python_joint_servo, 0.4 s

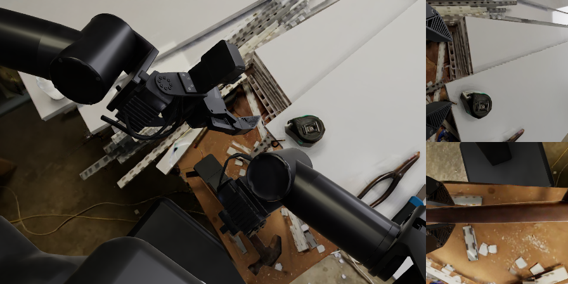R joints -68 -11 104 -92 -119 75 -55, 215 -30 82, -4 -16 -99, 97 -25 0, 25. L joints -48 73 -65 -142 96 31 46, 397 122 294, 62 -34 -71, -48 -88 0, 84. Camera 169 23 943, 18 15 -97, 63 -78 0
right.servo_j([-1.179, -0.188, 1.814, -1.612, -2.077, 1.309, -0.954])
right.gripper.move(0.025)
left.servo_j([-0.832, 1.272, -1.130, -2.476, 1.668, 0.543, 0.807])
left.gripper.move(0.084)

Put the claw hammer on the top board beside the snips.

right.servo_j([-1.393, -0.171, 1.745, -1.782, -1.919, 1.542, -0.652])
right.gripper.move(0.000)
